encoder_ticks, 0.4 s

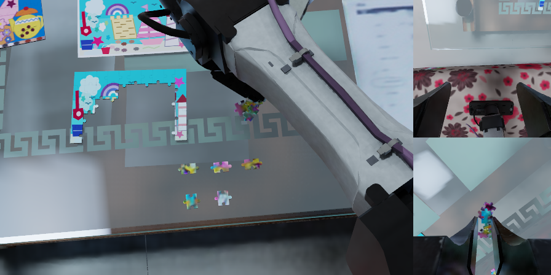R joints 30 144 134 -73 29 68, 458 -90 34, 34 -36 -87, -64 -77 7, 18. L joints 10 85 111 -87 6 9, 277 340 294, 50 -1 -87, -1 -100 1, 87. Camera 155 -28 704, 32 1 -95, -7 -100 -3
2393,3682,3568,1220,2377,2817,18,2167,3014,3308,1063,2113,2154,87

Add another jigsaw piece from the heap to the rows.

2397,3692,3567,1216,2386,2823,17,2167,3014,3308,1063,2113,2154,87
